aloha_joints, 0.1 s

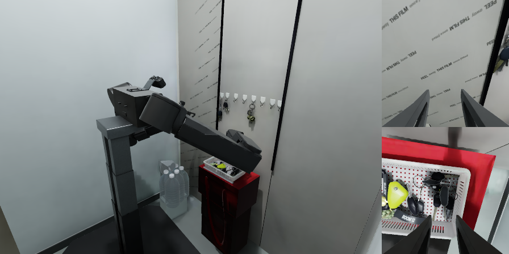R joints -55 29 74 -84 -66 -41 72, 617 -154 302, 18 4 -98, 19 -98 0, 32. L joints 14 -31 -23 112 22 33 -25, 614 269 488, 100 6 -2, 6 -100 -1, 42. Torso joints 139. Base. Camera -207 -788 878, 57 75 -34, 79 -61 0
[0.242, -0.547, -0.400, 1.963, 0.389, 0.583, -0.441, 0.42, -0.967, 0.507, 1.299, -1.472, -1.144, -0.724, 1.255, 0.32, 0.139, 0.000, 0.000, 0.000]

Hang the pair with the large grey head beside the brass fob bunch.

[0.242, -0.547, -0.400, 1.963, 0.389, 0.583, -0.441, 0.44, -0.964, 0.501, 1.316, -1.450, -1.179, -0.717, 1.215, 0.32, 0.139, 0.000, 0.000, 0.001]
